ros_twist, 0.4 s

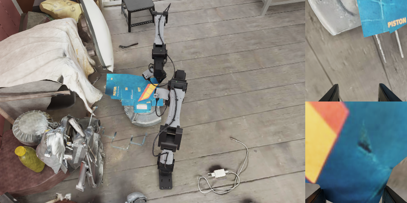R 23 -136 99, 2 2 -100, 46 -89 -1, 54. L -33 119 224, 15 -24 -96, -20 -96 21, 38. Camera 72 773 1296, -1 -52 -85, -100 2 0

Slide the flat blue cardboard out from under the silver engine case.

right_twist: {linear: {x: 0.000, y: 0.000, z: 0.001}, angular: {x: -0.01, y: 0.00, z: 0.00}}
right_gripper: {position: 0.013}
left_twist: {linear: {x: 0.001, y: 0.001, z: -0.001}, angular: {x: 0.00, y: 0.00, z: 0.01}}
left_gripper: {position: 0.039}
